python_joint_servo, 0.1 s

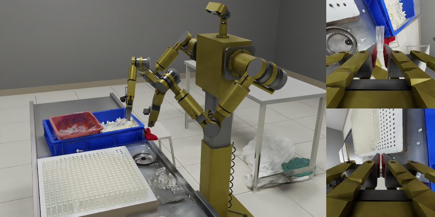R joints -52 77 -148 107 40 -68 -100, 519 -36 203, 29 66 -70, -7 -71 -70, 3. L joints -118 -106 117 -105 -38 112 -29, 422 52 189, -5 -64 -76, -40 -69 60, 14. Camera 941 1679 894, -32 -88 -34, -94 34 0
right.servo_j([-0.906, 1.352, -2.583, 1.869, 0.698, -1.181, -1.742])
right.gripper.move(0.003)
left.servo_j([-2.064, -1.858, 2.046, -1.838, -0.660, 1.953, -0.508])
left.gripper.move(0.014)

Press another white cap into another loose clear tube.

right.servo_j([-0.956, 1.368, -2.594, 1.915, 0.657, -1.182, -1.796])
right.gripper.move(0.000)
left.servo_j([-1.981, -1.956, 2.056, -1.878, -0.541, 1.924, -0.798])
left.gripper.move(0.007)
